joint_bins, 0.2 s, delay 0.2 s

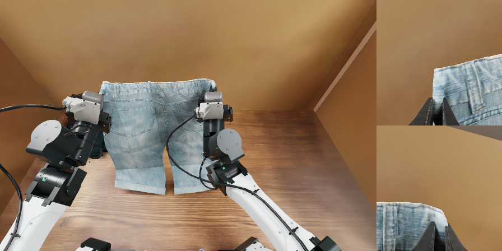R joints 29 72 58 42 29 -26, 375 -130 496, 91 -4 41, -13 -97 18, 9. L joints -13 58 65 2 -8 24, 350 195 495, 99 -8 15, -2 -93 -38, 9. Camera -41 -67 838, 64 2 -77, 1 -100 -3

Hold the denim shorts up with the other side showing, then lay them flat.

132 128 130 135 132 120 0 132 131 132 132 135 127 0
